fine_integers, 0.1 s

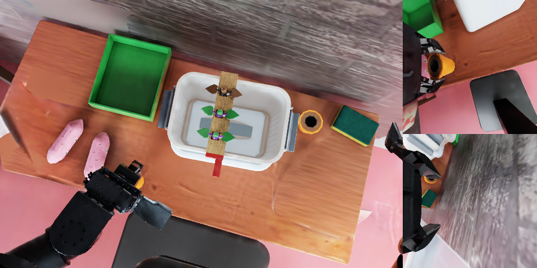R 465 -334 300, 81 20 -56, 25 -97 2, 107. L 209 214 67, 16 6 -98, -94 31 -14, 62. Camera 203 27 1049, 17 5 -99, 27 -96 0
46471,-33379,30039,-26609,-3521,-14271,10660,20938,21417,6653,-17536,24028,-783,6212

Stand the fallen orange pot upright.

46472,-33379,30039,-26609,-3521,-14271,10660,20502,20884,6092,-14888,24386,1673,2162
